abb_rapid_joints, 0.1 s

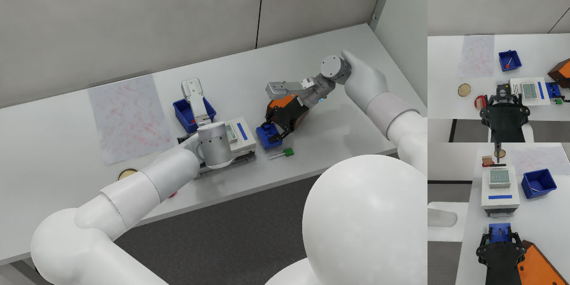R joints 75 22 -95 -27 46 -10 77, 561 -122 60, -4 67 -74, 100 7 0, 44. L joints -89 33 98 -100 -134 11 70, 547 107 152, 64 4 -77, 6 -100 -1, 18. Camera -76 235 1119, 51 -15 -84, -28 -96 0
T_ROB_R: MoveAbsJ [75.5,21.9,-95.0,-26.7,45.5,-9.7,76.6], vmax, fine, tool0;
T_ROB_R: g_MoveTo 44.1;
T_ROB_L: MoveAbsJ [-88.6,32.7,97.8,-99.7,-133.8,10.7,70.0], vmax, fine, tool0;
T_ROB_L: g_MoveTo 17.9;

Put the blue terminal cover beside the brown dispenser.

T_ROB_R: MoveAbsJ [75.0,20.6,-96.4,-24.4,47.0,-11.0,76.9], vmax, fine, tool0;
T_ROB_R: g_MoveTo 0.0;
T_ROB_L: MoveAbsJ [-88.4,31.6,97.8,-98.9,-133.9,10.5,70.3], vmax, fine, tool0;
T_ROB_L: g_MoveTo 0.0;
